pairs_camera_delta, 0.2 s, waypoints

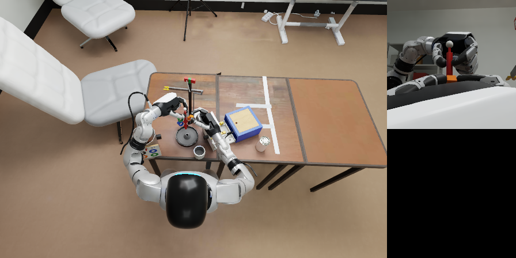R -8 -59 1013, -84 -25 -48, -2 -88 48, 13, tips -19 122 166, -20 145 170, -20 111 95, -39 113 88, -57 125 83. L -36 -70 983, 73 49 47, 30 -85 42, 11, tips 5 123 166, 5 146 168, 13 112 98, 34 115 95, 53 125 92. Camera 1067, 0 -49 -87

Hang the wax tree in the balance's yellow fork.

R: grip=+16 thumb thumb_x=+0 thumb_y=+0 thumb_z=+0 index index_x=+0 index_y=+1 index_z=+1 little little_x=+0 little_y=+0 little_z=+0 | L: position x=+0 y=+0 z=+0 grip=-10 thumb thumb_x=+0 thumb_y=+0 thumb_z=+0 index index_x=+0 index_y=+0 index_z=+0
